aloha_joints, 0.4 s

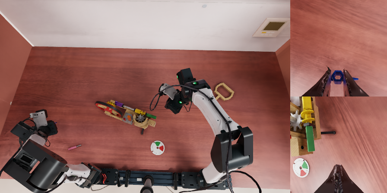R joints 16 104 80 -59 -26 -40, 325 -75 131, -3 45 -89, 84 -47 -26, 0. L joints 60 96 41 -3 23 35, 241 524 47, 59 22 -78, 31 -95 -4, 15. Camera 47 17 934, 38 2 -93, 4 -100 -1
[1.040, 1.681, 0.711, -0.051, 0.400, 0.619, 0.17, 0.278, 1.816, 1.397, -1.028, -0.450, -0.693, 0.00]

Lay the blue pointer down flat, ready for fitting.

[1.230, 1.779, 0.569, 0.289, 0.739, 0.687, 0.00, 0.278, 1.816, 1.397, -1.028, -0.450, -0.693, 0.00]
